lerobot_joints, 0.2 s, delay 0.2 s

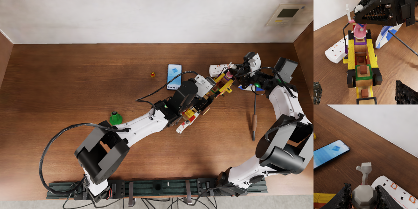R joints -26 104 74 -17 -56 -46, 460 -318 190, 71 58 -41, 65 -75 7, 21. L joints -50 109 72 16 3 2, 361 -186 195, 56 -74 -36, -80 -60 -1, 74. Camera 14 29 860, 39 -2 -92, -2 -100 1
{"right_j1.pos": -26.5, "right_j2.pos": 103.9, "right_j3.pos": 74.1, "right_j4.pos": -16.9, "right_j5.pos": -56.5, "right_j6.pos": -45.8, "right_grip.pos": 23, "left_j1.pos": -50.1, "left_j2.pos": 109.0, "left_j3.pos": 72.2, "left_j4.pos": 15.7, "left_j5.pos": 2.8, "left_j6.pos": 1.9, "left_grip.pos": 79}

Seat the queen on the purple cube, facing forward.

{"right_j1.pos": -26.4, "right_j2.pos": 105.0, "right_j3.pos": 73.9, "right_j4.pos": -16.5, "right_j5.pos": -56.1, "right_j6.pos": -45.9, "right_grip.pos": 11, "left_j1.pos": -50.1, "left_j2.pos": 109.0, "left_j3.pos": 72.2, "left_j4.pos": 15.7, "left_j5.pos": 2.8, "left_j6.pos": 1.9, "left_grip.pos": 79}
